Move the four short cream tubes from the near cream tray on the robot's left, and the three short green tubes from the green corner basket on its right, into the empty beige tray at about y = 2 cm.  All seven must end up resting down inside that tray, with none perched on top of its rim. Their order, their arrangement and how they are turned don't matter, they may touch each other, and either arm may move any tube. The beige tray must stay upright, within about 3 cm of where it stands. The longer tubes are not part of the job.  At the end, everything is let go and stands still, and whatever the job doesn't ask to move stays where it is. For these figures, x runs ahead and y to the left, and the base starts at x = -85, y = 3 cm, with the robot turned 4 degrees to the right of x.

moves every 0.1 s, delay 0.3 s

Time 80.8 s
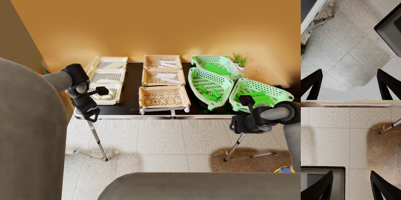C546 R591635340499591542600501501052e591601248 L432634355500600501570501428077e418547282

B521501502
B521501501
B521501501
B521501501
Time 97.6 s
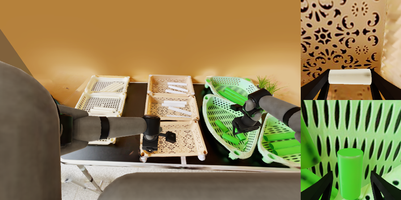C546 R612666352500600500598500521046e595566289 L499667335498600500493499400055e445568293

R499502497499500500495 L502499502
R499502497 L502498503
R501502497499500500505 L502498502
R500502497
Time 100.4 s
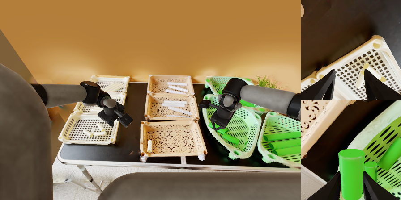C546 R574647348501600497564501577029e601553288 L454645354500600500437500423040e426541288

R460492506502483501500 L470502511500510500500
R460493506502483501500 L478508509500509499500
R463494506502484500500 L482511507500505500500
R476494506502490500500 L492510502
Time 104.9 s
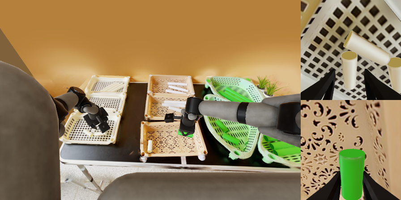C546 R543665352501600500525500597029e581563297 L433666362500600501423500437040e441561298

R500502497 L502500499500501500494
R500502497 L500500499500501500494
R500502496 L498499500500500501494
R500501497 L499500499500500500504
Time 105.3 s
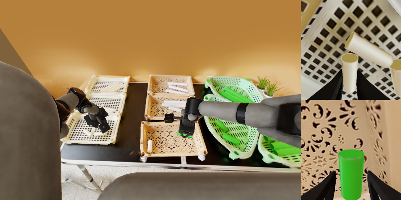C546 R543666352500600500525500597044e581564297 L434667362501600501422501437018e442563298

hold
R500495499 L496499500
R500489500 L492498500
R501477500 L494493499
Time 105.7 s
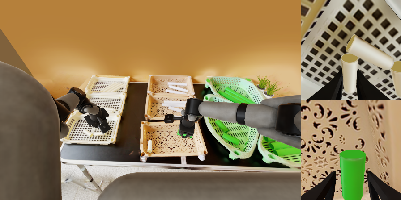C546 R543666351500600500525500597044e581564297 L434667361501600501422501437018e442563298

R504468501 L500488500
R511459503500503499500 L499476502
R517454503499505498500 L495464507
R529464506499511498500 L498460506502499502500
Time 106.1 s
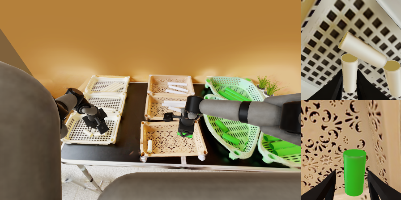C546 R541661351498600500524501597044e583561297 L433667360501600499422500438018e441562297

R536476509500515499500 L508460504
R528489504500511499500 L508475500
R529495502500512498505 L513483496501501501500
R529495503499516500505 L520488490500502502500
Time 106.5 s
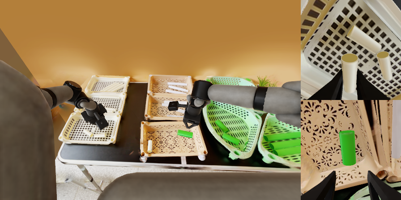C546 R547646354498600500533501594044e589553297 L435656360501600499422500438018e436551296

R523496503500512500500 L519491492
R527498502499512499500 L518492496501502500500
R531500502498516499500 L525493494
R541498507499519498500 L533495488500503500500
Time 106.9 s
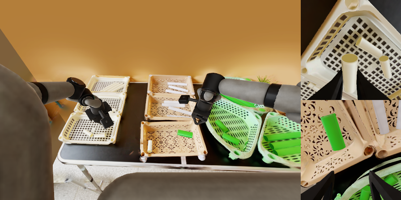C546 R557643356498600501550500587048e593552294 L443650357501600499420500440018e431544292

R543498506499519498500 L533496488500504500500
R540500503499519499500 L532495489501503501500
R539499503499519499500 L531495489500502501500
R539500503499519500500 L532496488500503500500
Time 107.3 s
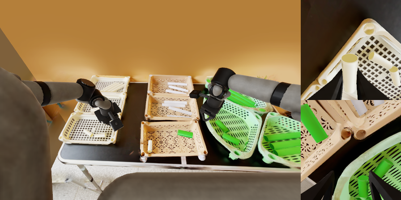C546 R569642359498600501567501574048e595553293 L455649353501600500418501443018e430542291

R538501504498519500500 L532496490500503501500
R535505502498517499500 L534496488500503500500
R528509502499514499500 L537496489500503500500
R511515501499506500500 L536496488500504500500
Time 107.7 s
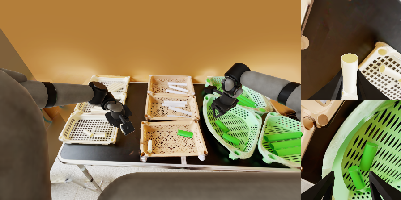C546 R584641363498600501584501554048e596555292 L467648349500600500416500445018e430541291

R502519500 L537497488500504500500
R497516500 L536497488500504500500
R494512499 L536497487500503500500
R496505499 L536496487500503500500
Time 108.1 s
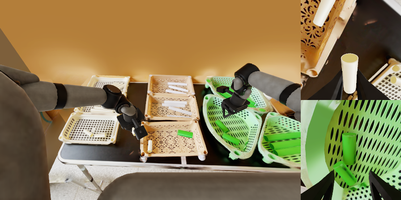C546 R595645364501600501592499540048e595556293 L481647344500600500414501449018e432542292

R498502499 L537497487500504500500
L537498487500504500500
L534499487500503500500
L522500490
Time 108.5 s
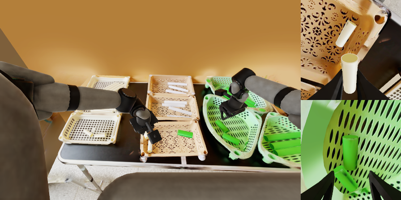C546 R595649364500600500591500540048e593558294 L496646339501600501412501453018e436544295

L517504491500502501500
L516506493
L517507492
L511504495
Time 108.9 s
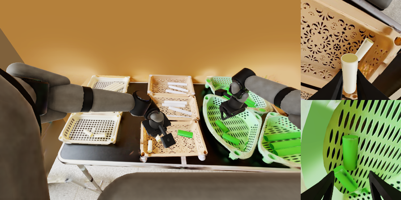C546 R594649364500600500591500540048e593558294 L506646336501600501411501455018e440546298

Re499494502 L502507498
Re499494502 L498509500
R500498500 L498510499
R500496503 L500509498
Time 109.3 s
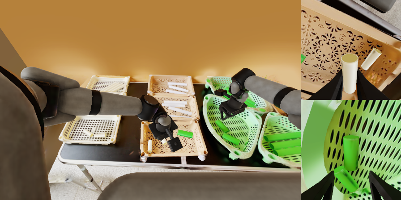C546 R594650363499600499591501541048e593558294 L512648334501600501410502457018e443549299

R500497502 L500507499
R501498501 L500506500
L500507501
L500506500
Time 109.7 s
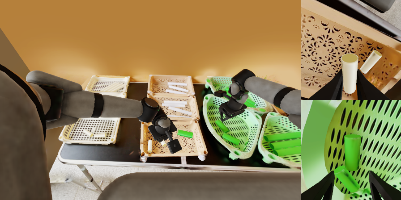C546 R594650363499600499591501541048e592558295 L512651333500600500410500456018e444551299

R500501498 L501503499
hold
hold
hold
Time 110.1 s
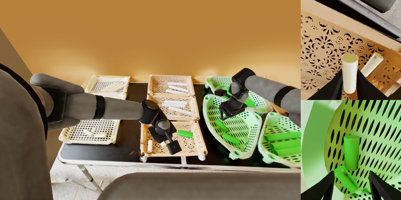C546 R594649363499600500592501540048e592557295 L512654334500600500410500456018e445552299

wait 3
R501503499 L499503501
R502507498 L499507501
R502514498 L499514500
R501522497 L501518499
R499526497 L502519497499502499500
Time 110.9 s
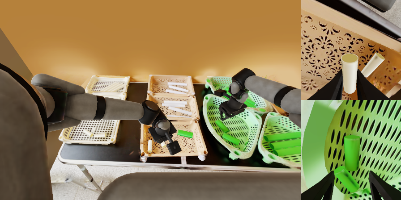C546 R594650364499600500591501541048e592558295 L511655334500600501410500456018e445553299

R498524498 L503518497
R497521499 L503514499
R495519499 L503511499
R495516499 L503507499
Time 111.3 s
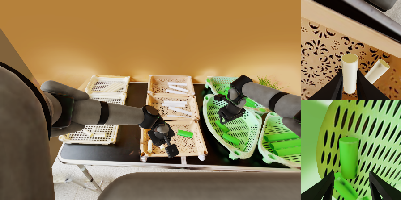C546 R596659363501600500591499540048e589561296 L511663334500600501410500457018e447557299

R495513500 L503505500
R496510500 L502501501500500500515
R497508499 L502499501500500500515
R497505498499500501476 L501499500500500500510
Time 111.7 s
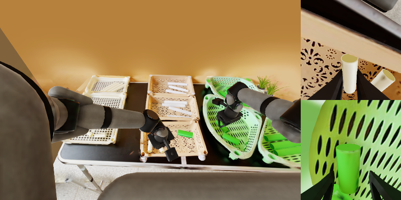C546 R596664363501600500591499540048e585564297 L511667333500600500410500457018e449560299

R498502498499500501476
R497500499500500501487
R498500499500500501495 L501498501
R499500499500500501495
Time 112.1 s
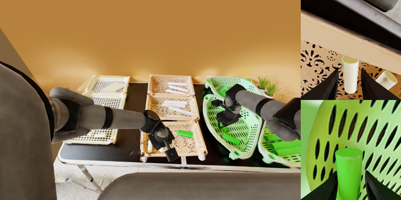C546 R595667363501600500591499541033e582565298 L511667333500600501409500458031e449560299

R502501498 L501499501
R502501498499500500506 L501494501
L501488501
R507499499 L500478500
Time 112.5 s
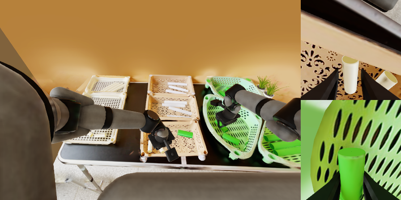C546 R594667363499600500591501541029e582565298 L511667333500600501409500458031e449560299

R513498499 L498470502
R511493499 L486468504500498501500
R507489499 L479468505500497501500
R503489501 L479478505500497501500
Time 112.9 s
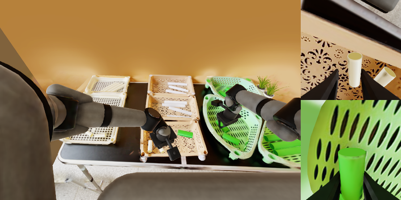C546 R595667363499600500591501541029e583565298 L513662333501600500409501458031e448558299

R501480503 L474485506500496501500
R502470503 L468488505500495501500
R504464505 L461491507500493500500
R505464504502499498500 L462492509500493500500
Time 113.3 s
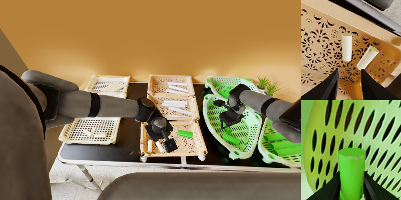C546 R597664361498600498591503541029e587563296 L506651335501600501411501455031e441549297

R496470499501497499500 L464495507500493500500
R489474495500495499500 L467495508500493499500
R483481492500494499500 L466495507500493499505
R480485491501493499500 L464495508500493500505
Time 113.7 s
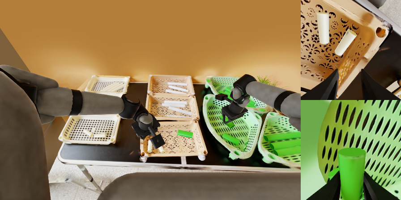C546 R595652361498600499590502543029e593558293 L491649338499600501415500447031e434544294

R478490490500493499500 L463495508500493500500
R478494489500493499500 L463496509500492500500
R477497487500493499500 L462496509500492500500
R476499486500493500500 L463496508500492500500
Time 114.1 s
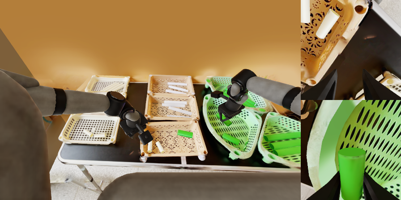C546 R588646359498600500586501551029e598555291 L481648339500600500419500441035e430541290

R476500486499493500500 L463496508500492500500
R476499487499493499500 L463496507500493500500
R475498488500493499500 L463496507500493500500
R473498488500493500500 L463497506500492499500
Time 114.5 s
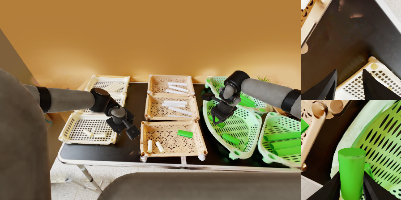C546 R577646354499600500580501559029e599556289 L467647343500600500426500433036e426539287

R473500487499493500500 L464498506500492499500
R473500487500492500500e496497503 L463498506500492500500
R470498488500492501500e495496505 L464498506500493500500
R470496492501492501500 L465497506500493499500
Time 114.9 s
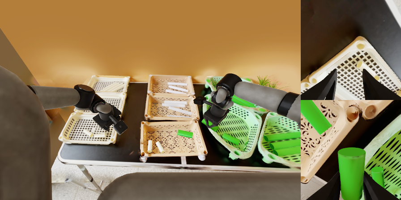C546 R568645349500600500574500567029e599557288 L453646346500600501433500426036e423537284

R471492498503492501500 L465497505500492499500
R469495493501492501500 L464497505500492500500
R470498489500492500500 L464499505500493500500
R472498491501493500500e489499508 L467500505500494499500
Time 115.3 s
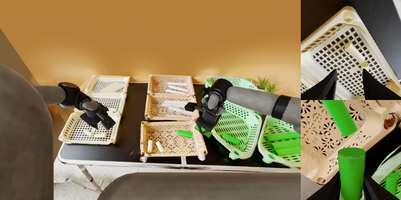C546 R557646343499600499566501575029e597558289 L437645349500600501441501419036e422537283

R480498494500495500500e492495508 L479501502499496499500
R484501498501497500500 L485504502
R486501504503498500500 L486506502500499499500
R483503498 L486507502
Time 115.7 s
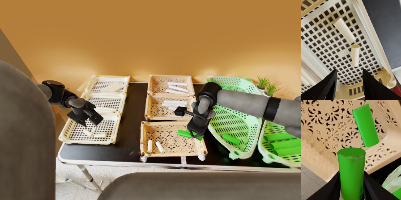C546 R548647337499600497559503580029e595559290 L425645352499600501448500415036e421539283

R488503497e493498505 L493505500
R494505500e494494506 L500506501
R498505505 L502507502
R497503507 L501508501
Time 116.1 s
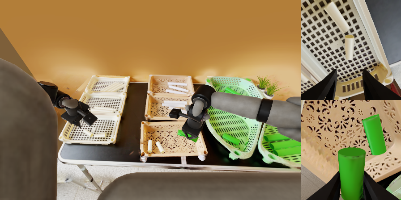C546 R542649335499600498558502582029e592560292 L418647352499600500450500413036e422541284

R496503505501498500500 L501507500
R497503504 L501504501
R497504502 L501504501
R496504505 L501505501
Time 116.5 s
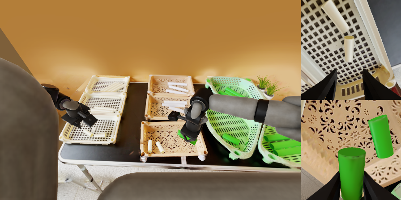C546 R543652336500600499557501582029e591560293 L419650352500600500450500414036e423544285

R497504503 L501505500
R497501502 L502502500
R497499501
R497499501 L500498501
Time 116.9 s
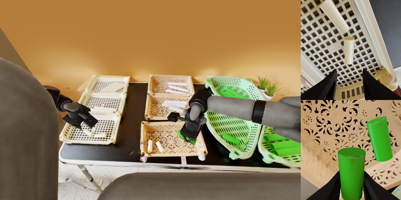C546 R543654337501600499557501582029e590561293 L419652352500600500450500414036e423545285

R497499501 L500498501
R497499501
R498499501
hold
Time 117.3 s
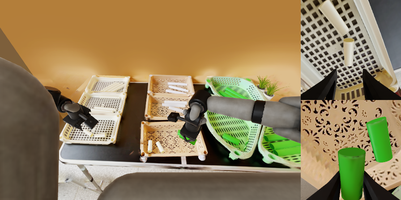C546 R543654337500600499557501582029e590561293 L419652352500600500450500414036e423545285

hold
hold
R501503499 L500504501
R501507499501501500500 L501508501499501501500
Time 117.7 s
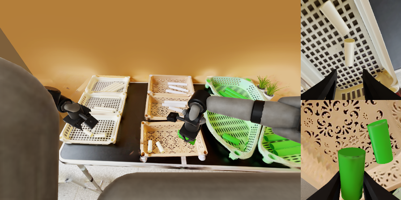C546 R542654337500600499556501583029e589561293 L419652352500600501449501414036e424546285

R501514497 L503517500499503501500
R500520496 L506524499499504500500
R501520499 L505526498
R499518498 L505524497
R498515498 L505520498
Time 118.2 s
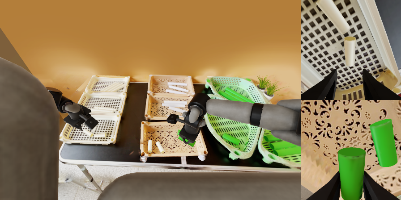C546 R542659336500600500557500582029e589563293 L418657354499600501447500415036e426549287

R498513498 L504516499
R499509498 L504512499
R499506498 L504509499
R498503499500500500515 L504505499500501499476
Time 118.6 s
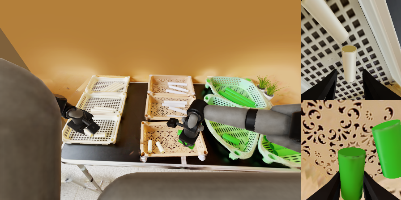C546 R543664336500600500557500582029e587566293 L418664353499600501447500415036e429555290

R498502499500500500515 L503502499500500500476
R499500499500500500511 L501501499500500500487
L500500499499500500495
L501500499499500500494
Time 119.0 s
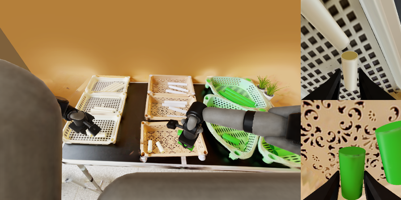C546 R542666336500600500557500582038e586567293 L419667353499600501447500415021e431558291

L501501499500500500494
L501501499500500500505
hold
hold
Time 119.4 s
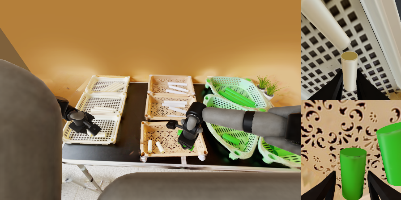C546 R542667336500600500557500582044e586567293 L419667353500600501447501415018e431558291

R501495499 L498499500
R500490500 L496498500
R500478501 L498493500
R503470501 L498487500
R510458506 L498477499
R516453507 L495466504
R528463509 L500464504
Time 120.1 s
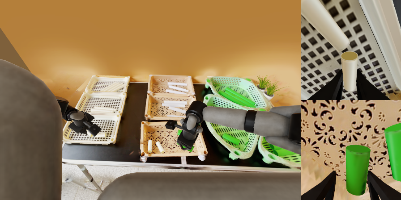C546 R540663334499600498557502582044e588565292 L419666352500600500447500415018e430557290

R536475510 L507466501
R528487506 L507479499
R527491505 L513484498
R527492506 L522486495500498501500
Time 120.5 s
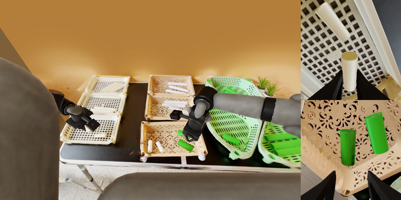C546 R546648336499600500557501582044e594556291 L421656352500600500447500415018e425549287

R539492508501501499506 L533488494
R541493509501502499506 L532490496
R540495507500502499505 L533493495500499500500
R541495507 L531496494500498501500
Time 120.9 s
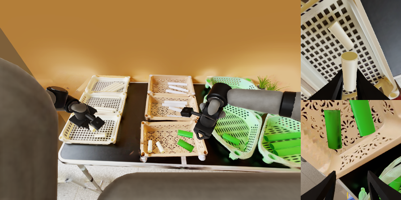C546 R559645338499600500557501582046e600548288 L430650350500600500448500415018e422542283

R540494508 L532496494500498501500
R540493508 L534496494
R540494508 L534496494500499499500
R540494508 L536496495500499499500
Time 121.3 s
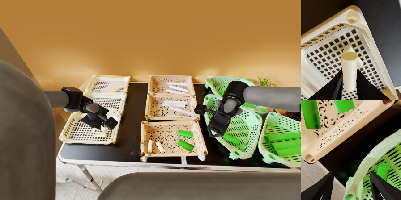C546 R573644340499600499558501581051e604542285 L443649348499600500450500413018e422540283

R540495507501502500500 L537497494500499500500
R539496506 L538496494
R536501505 L539496494500499499500
R532505506 L537497494
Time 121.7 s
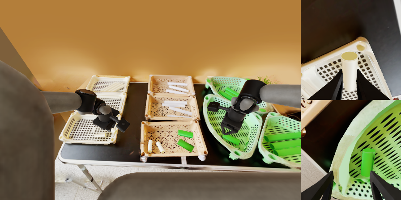C546 R586643342499600499558501581051e606538282 L454648346499600501452500412018e423540284

R518510505 L537497493500499500500
R508516500 L538497492
R499515499 L539497493499499499500
R496510502 L538496493
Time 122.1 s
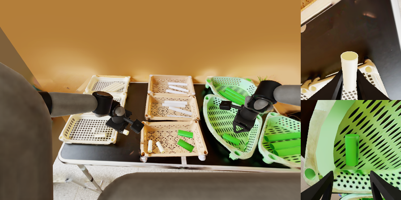C546 R599644345500600501560500580051e607538281 L468648344499600501454501411018e426542287

R497503504 L538497492
R500500503 L538498491499500500500
R500499503 L538498492500499500500
R500499503 L539498490
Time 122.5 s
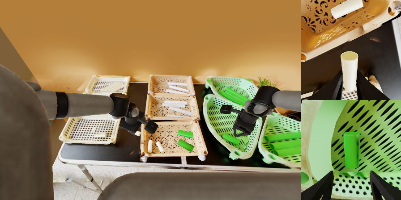C546 R600649344499600499560501580051e607541281 L484647341499600501456501410018e431545291

R499499503 L539499489499499499500
R499499503 L539498491
R500499502 L539498491
L538498491499499499500
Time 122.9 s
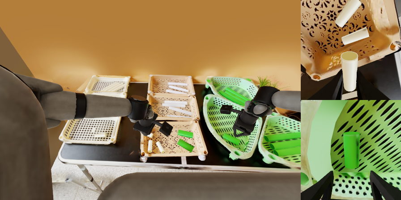C546 R600650344499600499560501580051e607541282 L498646339498600502458501409018e437549295

L537500491e522515508
L533501492
L522501495
L518502498
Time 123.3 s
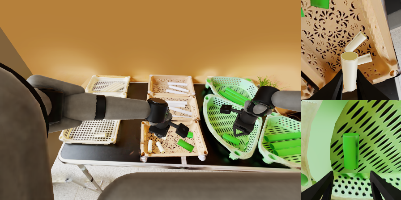C546 R600649344499600500560501580051e607541282 L512646336500600501459501409018e444553298

L515505499
L515507497
L513503496
L505506498
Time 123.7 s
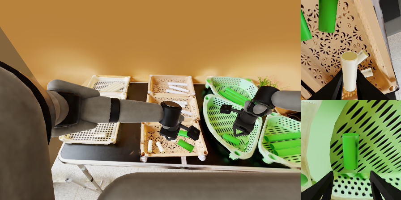C546 R600649344499600500560501580051e607541282 L521647334500600501459501409018e451557300

L499509500
L499510499
L502508499
L503505500
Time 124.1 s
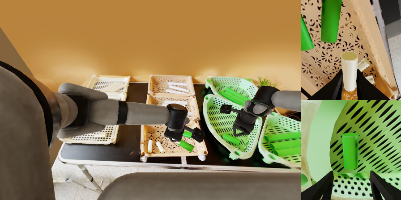C546 R600649344499600500560501580051e607541282 L524650333500600500460500408018e454560301

L502505501
L502507500
L502506500
L502503500
